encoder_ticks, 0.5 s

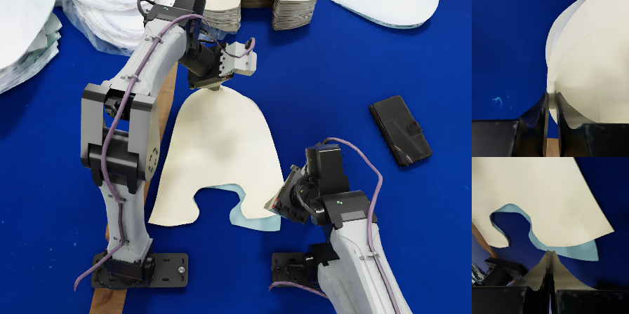R joints 8 48 22 -42 -20 41, 135 -87 52, 30 40 -87, -40 -77 -49, 0. L joints -13 123 99 -59 33 79, 410 31 70, -2 -56 -83, -100 7 -3, 9. Camera 1 4 865, 28 -2 -96, 0 -100 2
2142,2590,2299,1564,1816,2517,0,1899,3447,3175,1379,2425,2951,9

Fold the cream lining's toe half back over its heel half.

2142,2590,2299,1564,1816,2517,0,1861,3519,3260,1294,2444,3027,0
